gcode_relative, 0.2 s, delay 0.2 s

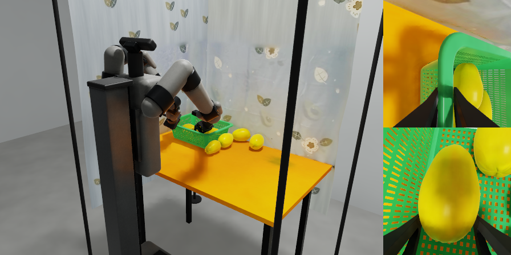R 527 119 57, -7 61 -79, 100 8 -3, 56. L 460 250 104, 63 48 -62, 71 -3 70, 16. Camera -812 -937 720, 72 60 -34, 64 -77 0

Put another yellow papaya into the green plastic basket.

T1 G91 G1 X-0.3 Y2.1 Z-5.5 A-0.3 B0.0 C1.1 S51.5
T2 G91 G1 X0.0 Y0.0 Z0.0 A0.0 B0.0 C0.0 S9.2
